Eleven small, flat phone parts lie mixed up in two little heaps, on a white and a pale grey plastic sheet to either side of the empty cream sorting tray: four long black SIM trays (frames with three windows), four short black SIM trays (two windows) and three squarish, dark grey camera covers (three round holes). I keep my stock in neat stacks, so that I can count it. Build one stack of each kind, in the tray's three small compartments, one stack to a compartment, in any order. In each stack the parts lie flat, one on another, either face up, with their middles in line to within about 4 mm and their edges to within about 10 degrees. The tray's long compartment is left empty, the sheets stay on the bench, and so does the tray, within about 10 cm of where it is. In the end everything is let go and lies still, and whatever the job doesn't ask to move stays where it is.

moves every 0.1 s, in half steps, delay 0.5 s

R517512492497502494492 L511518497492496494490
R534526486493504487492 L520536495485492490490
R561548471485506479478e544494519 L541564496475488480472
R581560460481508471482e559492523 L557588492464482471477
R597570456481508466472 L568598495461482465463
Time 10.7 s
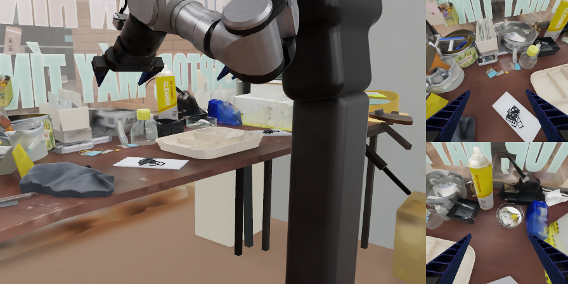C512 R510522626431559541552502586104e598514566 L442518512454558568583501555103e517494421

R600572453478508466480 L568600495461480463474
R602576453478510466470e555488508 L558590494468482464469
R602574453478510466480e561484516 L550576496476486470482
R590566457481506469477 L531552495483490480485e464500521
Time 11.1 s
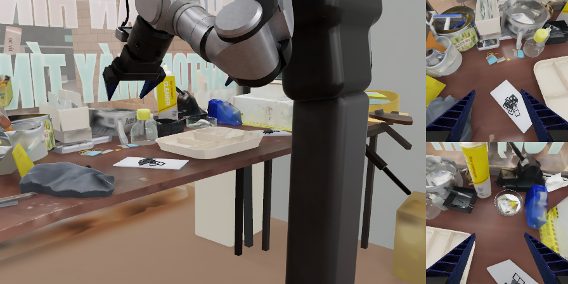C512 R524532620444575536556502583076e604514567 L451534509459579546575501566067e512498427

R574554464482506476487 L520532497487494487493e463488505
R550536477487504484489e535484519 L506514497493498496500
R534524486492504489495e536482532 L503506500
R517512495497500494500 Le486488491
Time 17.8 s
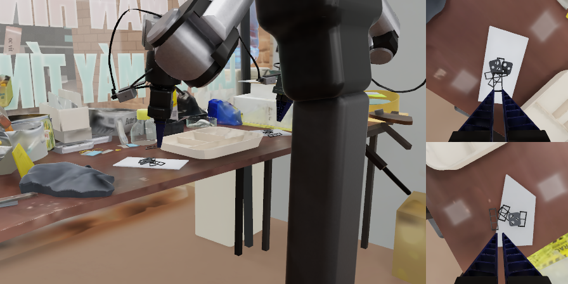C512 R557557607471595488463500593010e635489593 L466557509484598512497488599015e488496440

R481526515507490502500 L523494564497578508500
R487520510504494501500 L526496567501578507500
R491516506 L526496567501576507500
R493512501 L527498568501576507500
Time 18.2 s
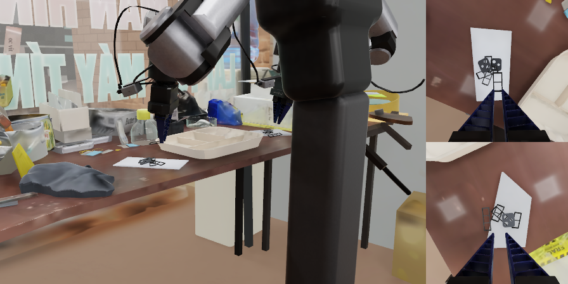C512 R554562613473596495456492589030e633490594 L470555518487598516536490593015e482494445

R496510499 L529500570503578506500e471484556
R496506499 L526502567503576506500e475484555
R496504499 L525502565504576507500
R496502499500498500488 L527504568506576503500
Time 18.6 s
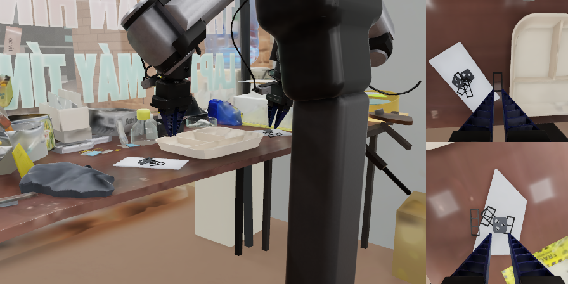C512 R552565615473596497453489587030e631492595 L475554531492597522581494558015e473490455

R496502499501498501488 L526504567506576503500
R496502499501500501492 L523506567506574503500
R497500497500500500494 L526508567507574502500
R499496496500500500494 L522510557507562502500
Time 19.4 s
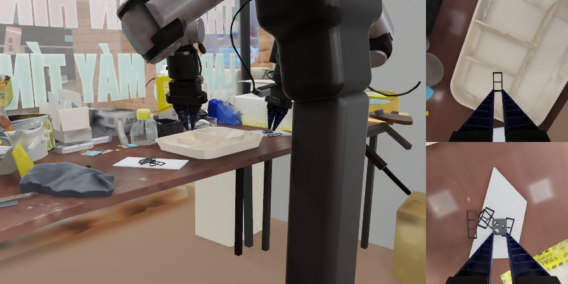C512 R552566615472596497452489587024e630492595 L486555557514595526589500455015e468486476

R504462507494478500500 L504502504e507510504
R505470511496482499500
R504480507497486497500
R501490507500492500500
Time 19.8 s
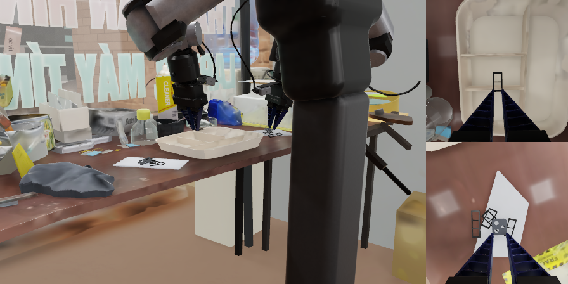C512 R552563614473596495450491586024e630491596 L488558564520595524573502432015e468485484

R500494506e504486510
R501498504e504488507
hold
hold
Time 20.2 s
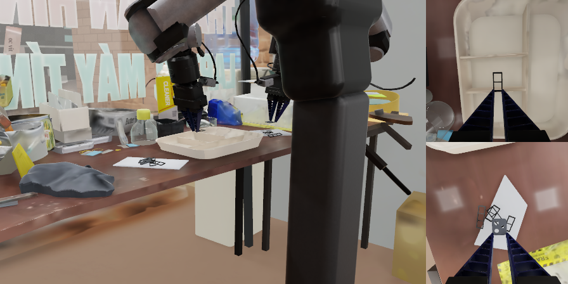C512 R553558614475596487439495579024e630487600 L488558565520595524573502431015e469486485

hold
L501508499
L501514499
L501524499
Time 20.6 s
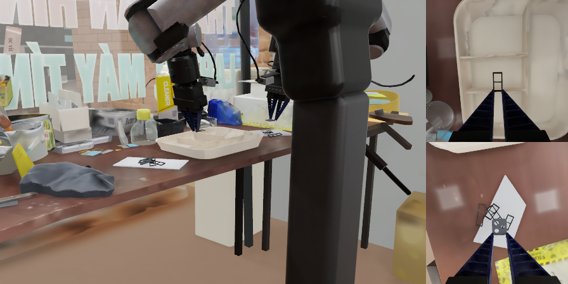C512 R553557614475596487438494578024e630485601 L488558565520595524573502431015e469486485

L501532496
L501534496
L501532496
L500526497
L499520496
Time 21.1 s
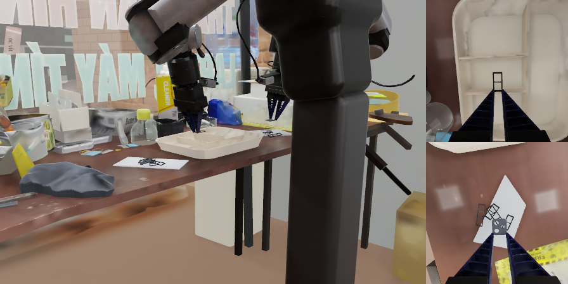C512 R553557615475596487438494578024e630485601 L489561565520595524572502431015e470487485

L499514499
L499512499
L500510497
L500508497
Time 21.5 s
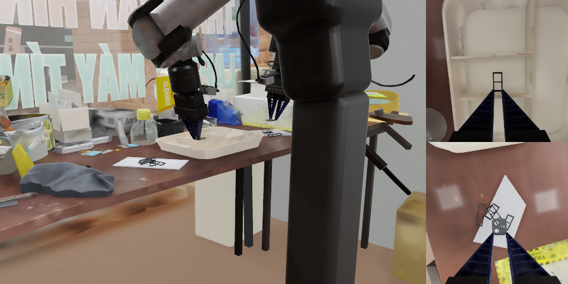C512 R553557615475596487438494578024e630485601 L489566564520595524572502431015e471489485

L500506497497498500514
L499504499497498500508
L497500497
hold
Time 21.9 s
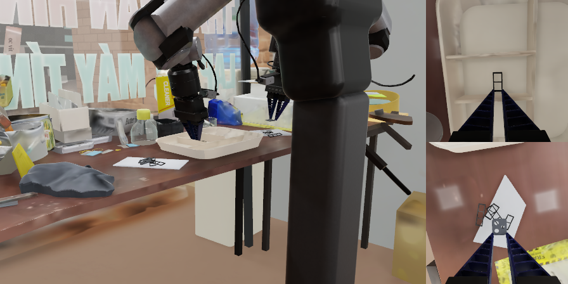C512 R553557615475596487438494578024e630485601 L489568564520595524573502431015e472490485

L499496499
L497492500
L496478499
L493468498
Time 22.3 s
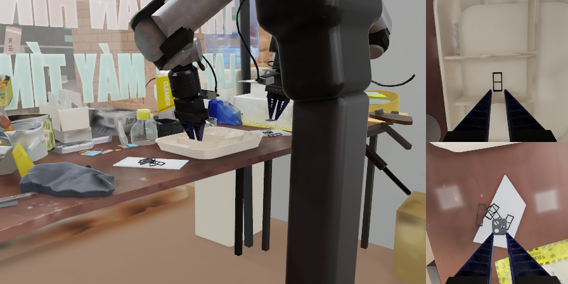C512 R553557615475596487438494578024e630485601 L489568564521595524573501432023e472490485

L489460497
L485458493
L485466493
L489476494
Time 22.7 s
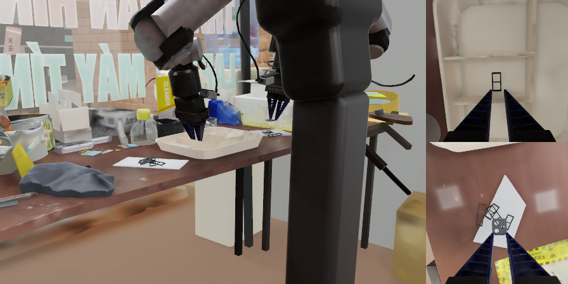C512 R553557615475596487438494578024e630485601 L489566564521595523573501432023e471489485

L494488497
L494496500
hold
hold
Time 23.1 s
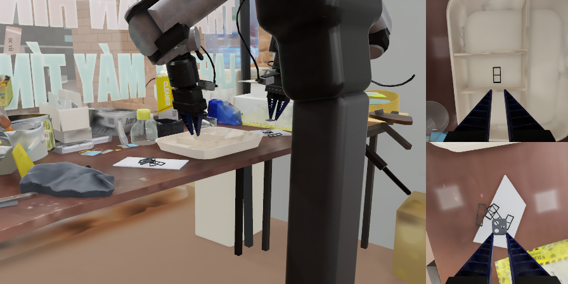C512 R553557615475596487438494578024e630485601 L488559562521595523573501432023e469487484

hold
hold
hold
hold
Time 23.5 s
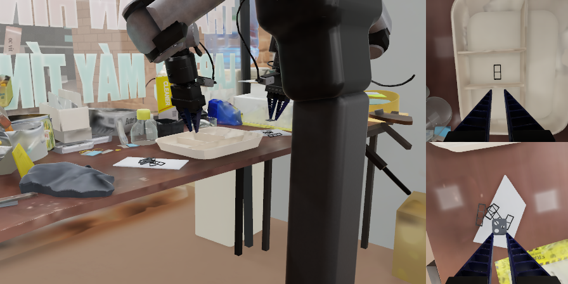C512 R553557615475596487438494578024e630485601 L487558562520595523573501432023e468486482

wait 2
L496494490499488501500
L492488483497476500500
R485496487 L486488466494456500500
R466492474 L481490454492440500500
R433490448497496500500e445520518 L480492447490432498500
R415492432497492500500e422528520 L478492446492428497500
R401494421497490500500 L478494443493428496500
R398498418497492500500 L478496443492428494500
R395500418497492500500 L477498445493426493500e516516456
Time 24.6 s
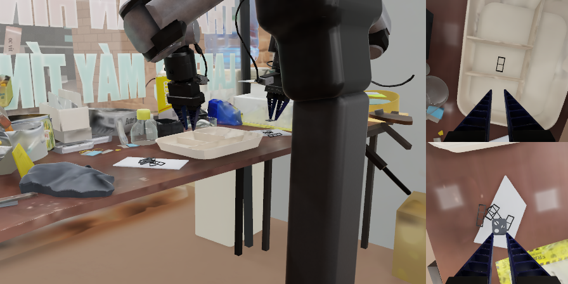C512 R551556612476596488439494579024e627487602 L483556556512596524591499458023e468486477

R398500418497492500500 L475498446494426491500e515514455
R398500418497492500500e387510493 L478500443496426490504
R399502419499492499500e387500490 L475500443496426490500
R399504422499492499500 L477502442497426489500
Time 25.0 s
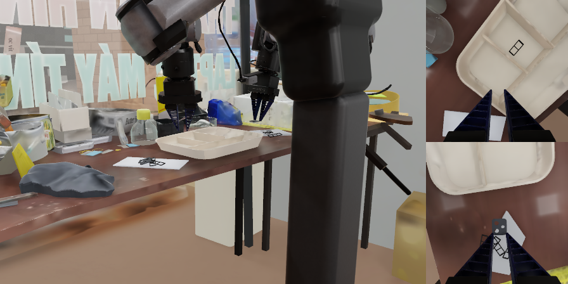C512 R533556598477596485435496576024e611493604 L478554545503598522599495512023e469487468

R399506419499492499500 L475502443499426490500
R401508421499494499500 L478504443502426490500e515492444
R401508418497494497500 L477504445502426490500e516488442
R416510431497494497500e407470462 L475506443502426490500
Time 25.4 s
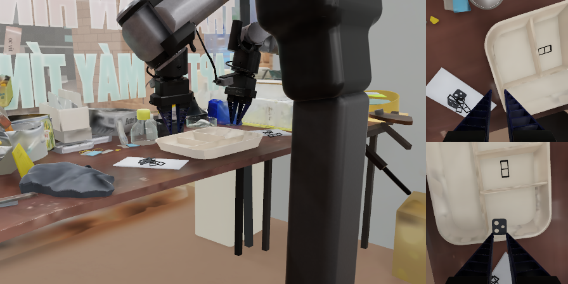C512 R510556579478596482431498573024e585497600 L472554532498598518573489568026e472489457

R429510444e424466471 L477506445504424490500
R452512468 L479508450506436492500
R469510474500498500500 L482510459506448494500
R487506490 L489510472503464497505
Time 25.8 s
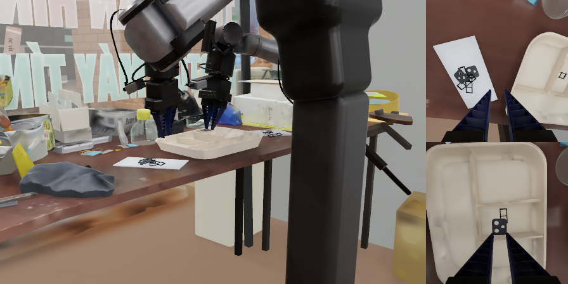C512 R492558565480596479429500570024e567496593 L467554522495598517532486594026e476489448

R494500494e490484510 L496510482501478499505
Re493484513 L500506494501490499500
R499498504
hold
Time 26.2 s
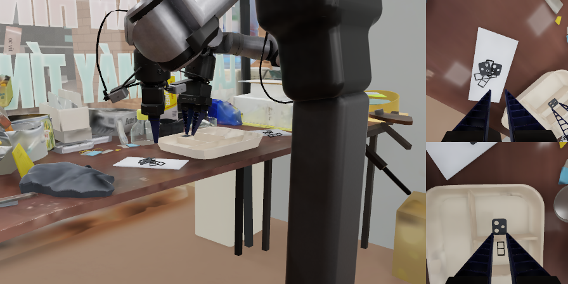C512 R481561556481596479427501569024e555491588 L462556512493598517481482596027e481489438

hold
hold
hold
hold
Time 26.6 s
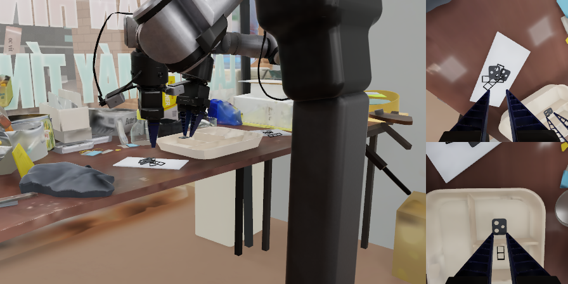C512 R481560556481596478427501568024e554490588 L462557510492598517475481595031e484490436

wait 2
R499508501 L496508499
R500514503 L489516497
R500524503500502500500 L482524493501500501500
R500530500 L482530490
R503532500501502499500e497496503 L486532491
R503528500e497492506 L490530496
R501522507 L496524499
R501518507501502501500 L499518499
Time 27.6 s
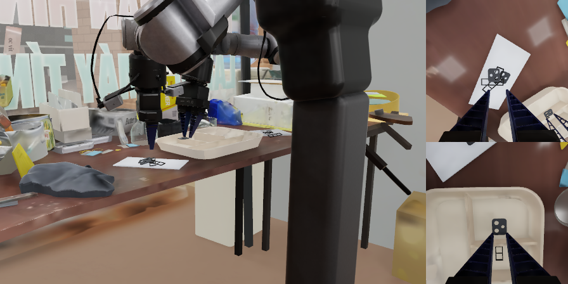C512 R480563557480596479428500569024e553490588 L459560510491598519474480595031e484490436

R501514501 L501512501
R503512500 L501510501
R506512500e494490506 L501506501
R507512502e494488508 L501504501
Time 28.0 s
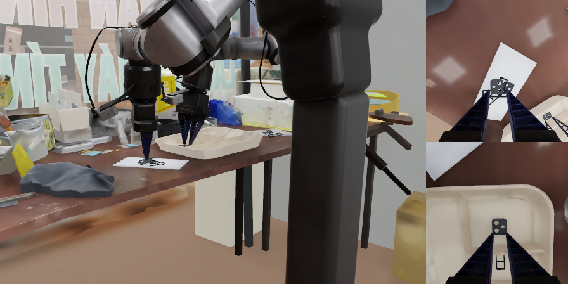C512 R480568557481596479428500570024e553490588 L457565509492598518474480594031e485491436

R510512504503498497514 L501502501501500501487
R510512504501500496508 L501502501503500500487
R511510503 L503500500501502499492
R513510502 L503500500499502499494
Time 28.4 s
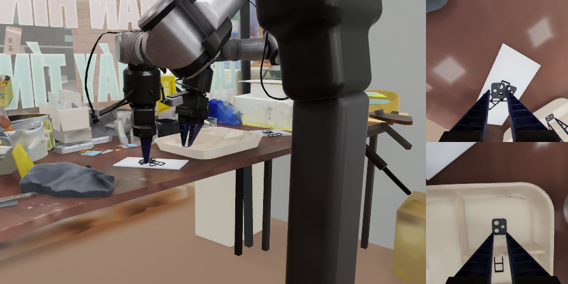C512 R479568556478595479429499570024e553490588 L457567509492598518474480594031e486492436

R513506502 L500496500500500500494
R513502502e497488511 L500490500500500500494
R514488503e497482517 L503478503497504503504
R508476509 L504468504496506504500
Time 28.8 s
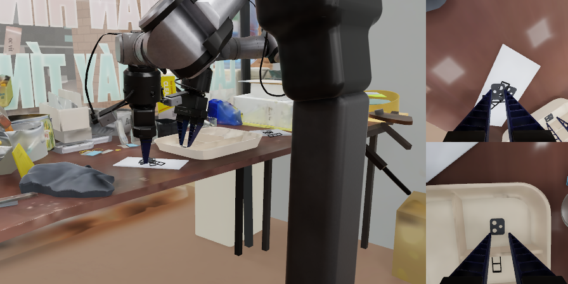C512 R479568557478595479429499570032e552488589 L457567509492598519474479594024e486492436

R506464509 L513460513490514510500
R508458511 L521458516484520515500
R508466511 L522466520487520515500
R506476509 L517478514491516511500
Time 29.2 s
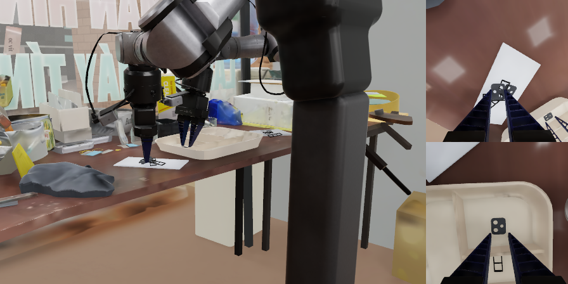C512 R481567557481596480429501570032e552486591 L458565509491598518475481595024e485491437

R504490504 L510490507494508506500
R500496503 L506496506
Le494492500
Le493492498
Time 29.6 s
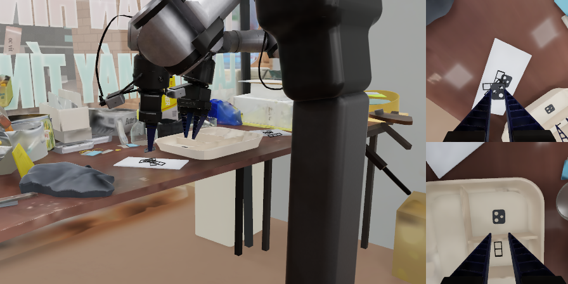C512 R483561559481596480429500570032e553484594 L461558511484598509487488598024e482491440

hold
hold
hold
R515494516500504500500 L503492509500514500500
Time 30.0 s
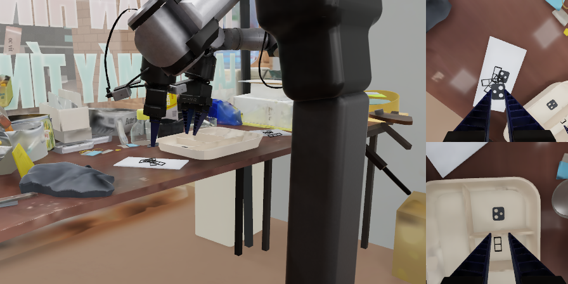C512 R483560559481596480429500570032e554483595 L462558512482598508489490599024e480491442

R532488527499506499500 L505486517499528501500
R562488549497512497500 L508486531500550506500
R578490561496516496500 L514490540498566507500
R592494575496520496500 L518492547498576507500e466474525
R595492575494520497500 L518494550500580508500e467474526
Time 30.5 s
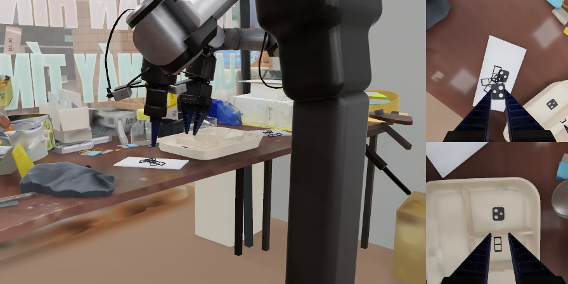C512 R483559560480596480429500571032e556483598 L462557512483598509493490599024e479490443

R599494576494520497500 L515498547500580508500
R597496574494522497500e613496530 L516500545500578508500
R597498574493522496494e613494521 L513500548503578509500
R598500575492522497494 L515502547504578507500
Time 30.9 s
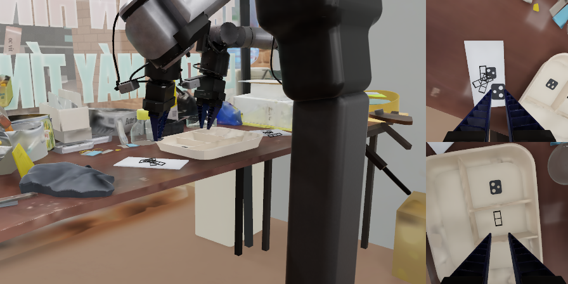C512 R501556575480596480440504580032e573483608 L466554522485597517545491589024e474486447

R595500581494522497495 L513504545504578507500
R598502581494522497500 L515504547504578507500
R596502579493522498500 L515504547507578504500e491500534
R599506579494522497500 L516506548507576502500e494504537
